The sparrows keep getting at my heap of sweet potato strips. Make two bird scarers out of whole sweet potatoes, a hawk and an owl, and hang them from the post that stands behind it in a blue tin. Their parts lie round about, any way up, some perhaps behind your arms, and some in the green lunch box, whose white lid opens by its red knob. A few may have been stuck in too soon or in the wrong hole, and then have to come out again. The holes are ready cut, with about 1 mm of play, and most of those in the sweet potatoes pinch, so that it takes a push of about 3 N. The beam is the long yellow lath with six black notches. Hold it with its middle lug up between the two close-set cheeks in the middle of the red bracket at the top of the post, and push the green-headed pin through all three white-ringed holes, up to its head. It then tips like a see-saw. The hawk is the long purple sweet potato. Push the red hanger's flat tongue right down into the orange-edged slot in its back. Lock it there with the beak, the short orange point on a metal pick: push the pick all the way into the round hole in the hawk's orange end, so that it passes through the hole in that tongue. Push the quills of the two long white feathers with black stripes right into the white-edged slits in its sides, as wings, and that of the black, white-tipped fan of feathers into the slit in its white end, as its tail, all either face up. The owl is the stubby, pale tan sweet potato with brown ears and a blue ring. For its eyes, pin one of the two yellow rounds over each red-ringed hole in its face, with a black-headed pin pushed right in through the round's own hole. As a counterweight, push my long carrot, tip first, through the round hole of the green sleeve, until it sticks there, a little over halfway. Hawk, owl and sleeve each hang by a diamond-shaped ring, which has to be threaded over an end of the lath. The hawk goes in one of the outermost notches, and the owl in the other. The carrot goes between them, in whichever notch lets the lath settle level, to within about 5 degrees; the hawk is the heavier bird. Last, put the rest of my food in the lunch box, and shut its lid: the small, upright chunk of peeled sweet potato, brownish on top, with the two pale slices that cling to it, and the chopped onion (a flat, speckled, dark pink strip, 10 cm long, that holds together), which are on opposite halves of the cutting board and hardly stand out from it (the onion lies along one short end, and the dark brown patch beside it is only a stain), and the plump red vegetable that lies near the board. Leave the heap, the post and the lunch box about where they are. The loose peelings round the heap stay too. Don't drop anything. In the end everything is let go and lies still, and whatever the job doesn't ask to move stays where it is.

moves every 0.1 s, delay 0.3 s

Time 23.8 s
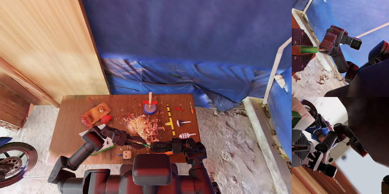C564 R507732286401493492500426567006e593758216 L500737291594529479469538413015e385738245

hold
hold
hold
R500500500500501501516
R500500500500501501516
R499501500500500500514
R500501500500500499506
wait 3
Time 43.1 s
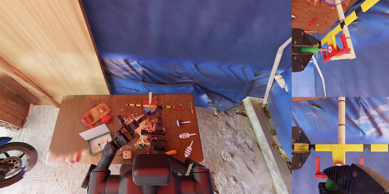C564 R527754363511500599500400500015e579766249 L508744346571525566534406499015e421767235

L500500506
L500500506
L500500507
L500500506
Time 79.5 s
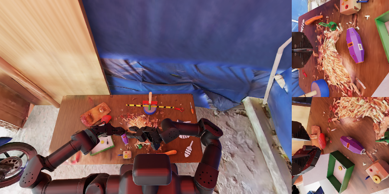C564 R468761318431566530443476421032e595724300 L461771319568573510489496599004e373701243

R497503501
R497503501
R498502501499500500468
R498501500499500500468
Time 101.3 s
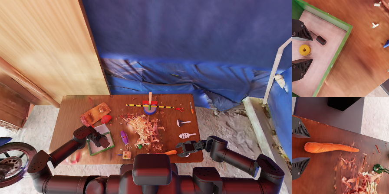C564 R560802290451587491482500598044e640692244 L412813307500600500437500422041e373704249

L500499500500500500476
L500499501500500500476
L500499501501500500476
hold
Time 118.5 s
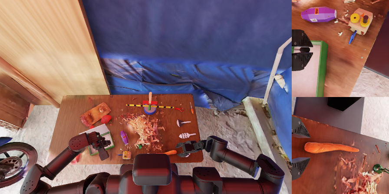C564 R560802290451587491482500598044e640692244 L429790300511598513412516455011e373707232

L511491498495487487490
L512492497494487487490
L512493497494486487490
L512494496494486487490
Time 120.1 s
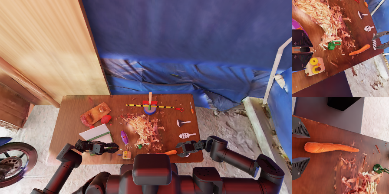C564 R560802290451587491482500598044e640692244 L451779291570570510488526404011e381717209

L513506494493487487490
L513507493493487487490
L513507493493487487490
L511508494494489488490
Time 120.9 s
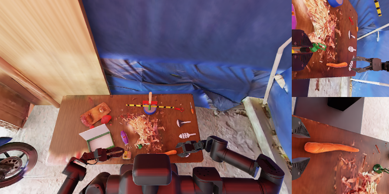C564 R560802290451587491482500598044e640692244 L461782287585546526527505404011e390722196

L501507500e504507499
L500507501499499499490
L500507501
L500508501500498499490
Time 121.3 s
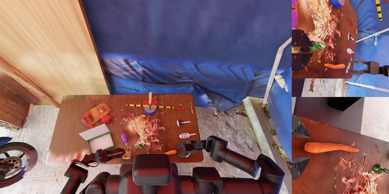C564 R560802290451587491482500598044e640692244 L462785286585544528531501405011e391724195

L500505501
hold
hold
hold
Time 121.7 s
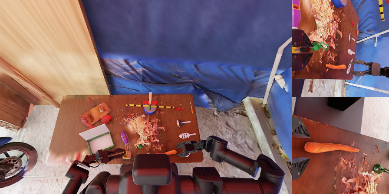C564 R560802290451587491482500598044e640692244 L462787286586543529532500405011e392726194

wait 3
L500503500
L500506500
L500507499
L500504500
L500503500
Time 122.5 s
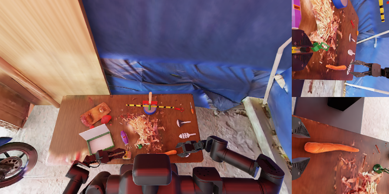C564 R560802290451587491482500598045e640692244 L462788286585543530533501405011e393726194

L500503500
L500504500
L500504500
L501504500
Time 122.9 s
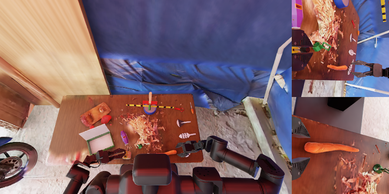C564 R560802290451587491482500598045e640692244 L462790286585543530533501406011e393727195

L501504499
L501504499
L500504500
L500503500
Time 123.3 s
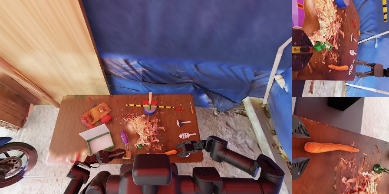C564 R560802290451587491482500598045e640692244 L462792286585543530533501406011e393728195

L500503500
L500505500
L500507500
L500507500
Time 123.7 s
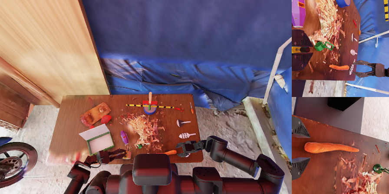C564 R560802290451587491482500598045e640692244 L462793286585543530533501405011e393729196

L500506500
L500507500
L499506499
L499506499
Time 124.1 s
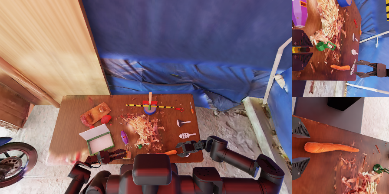C564 R560802290451587491482500598045e640692244 L462795286586542530533501405011e394730196

L499505500
L500505500
L500505499
L499506499
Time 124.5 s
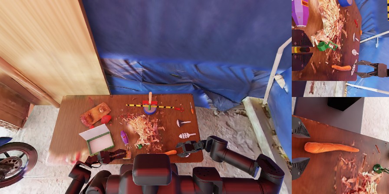C564 R560802290451587491482500598045e640692244 L462797286586542530533501405011e394731197

L499508499
L500500500500500500490
L500500500
hold
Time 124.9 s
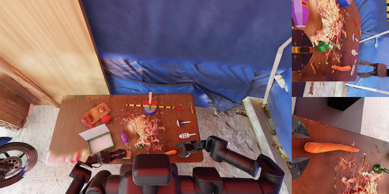C564 R560802290451587491482500598045e640692244 L463797286586541530532502405011e394732197

hold
hold
L500501499500500500514
L500501500500500500509
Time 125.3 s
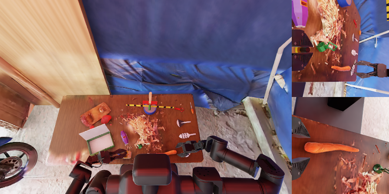C564 R560802290451587491482500598045e640692244 L463797287586541530533502405011e394732197

L500501500500500500507
hold
hold
hold
hold
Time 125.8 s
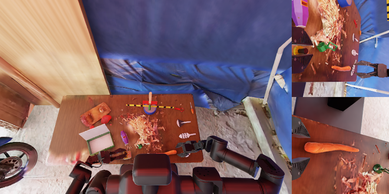C564 R560802290451587491482500598045e640692244 L463797286586541530533502405019e394732197

R499499500 L491495496
L481490493
L484491494500502501500
L493493498500503502500
L501490502500505503500
L505488504500508504500
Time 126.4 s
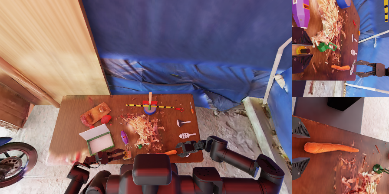C564 R560802289451587491482500598045e640692244 L459795285586541530532502405019e394730197

L511484509500512505500
L515481513500515506500
L518483515501516507500
L518488514501516507500
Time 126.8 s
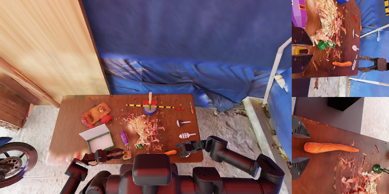C564 R560802289451587491482500598045e640692244 L459792286586546522524502403019e389728201

L519493513501517507500
L519496514501517508500
L518500515500517508500
L517502515500517508500e505521546
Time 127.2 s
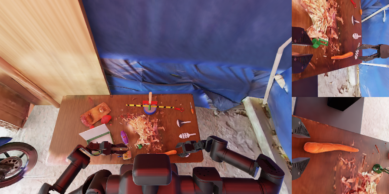C564 R560802289451587491482500598045e640692244 L466787291584554503502504400019e381726217

L516507515500516507500e517539536
L518506516501513505500
L513506512501509503500
L510505509501507502500
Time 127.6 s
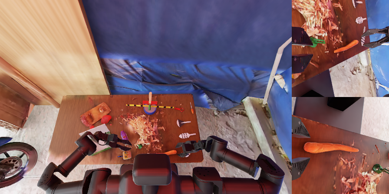C564 R560802289451587491482500598045e640692244 L473788295575564484477502403019e380728238

L507507507500506503500
L506506506500505502500
L505504505500504502500
L504504504500503502500
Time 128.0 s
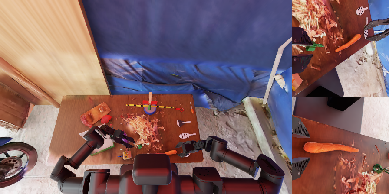C564 R560802289451587491482500598045e640692244 L477792299569568475464502407019e387739247

L505504504500503501500
L504505503500504501500
L504504503500504502500
L502502502
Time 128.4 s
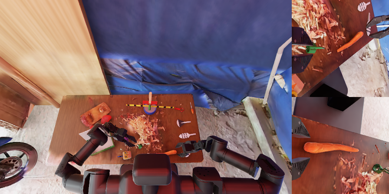C564 R560802289451587491482500598045e640692244 L479794301566570471459501409019e390743251

hold
hold
hold
hold
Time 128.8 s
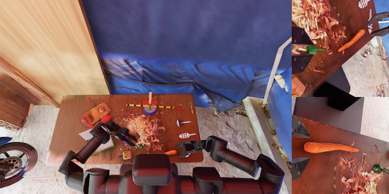C564 R560802289451587491482500598045e640692244 L481795302563571469455500410019e393745254

R498502500 L503501499
R496503499 L505502498
R494504499 L507502497
R494505498 L507501497
R494505497 L507502497
R494505496 L507503496
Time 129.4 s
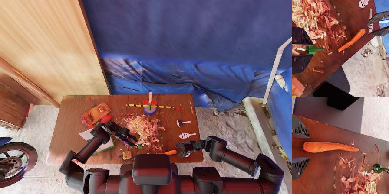C564 R559803290451587491482500598045e640692245 L482796301563571468455500410019e393745254

R494505497 L507503496
R494505497 L507502496
R494505497499500501500 L507502496500501499500
R496504497 L506502496
